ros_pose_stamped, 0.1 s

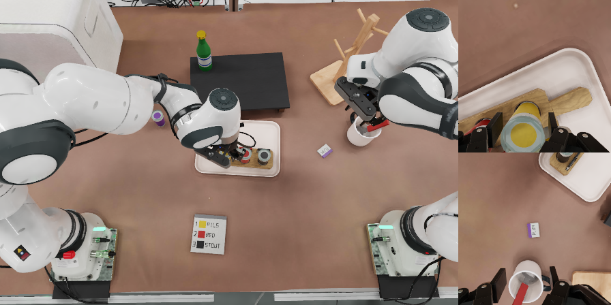R 307 -335 262, 0 0 -100, 83 56 0, 58. L 266 49 53, -3 2 -100, 48 88 1, 59. Camera -96 26 1037, 35 1 -94, -1 -100 -2
right_pose: {position: {x: 0.3071, y: -0.3354, z: 0.2616}, orientation: {x: 0.469, y: 0.883, z: 0.001, w: 0.002}}
right_gripper: {position: 0.0577}
left_pose: {position: {x: 0.2657, y: 0.0488, z: 0.0534}, orientation: {x: -0.250, y: -0.968, z: -0.007, w: 0.015}}
left_gripper: {position: 0.0586}

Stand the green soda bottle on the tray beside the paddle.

right_pose: {position: {x: 0.3070, y: -0.3356, z: 0.2617}, orientation: {x: 0.469, y: 0.883, z: 0.001, w: 0.002}}
right_gripper: {position: 0.0578}
left_pose: {position: {x: 0.2671, y: 0.0468, z: 0.0594}, orientation: {x: -0.249, y: -0.968, z: -0.004, w: 0.014}}
left_gripper: {position: 0.0583}
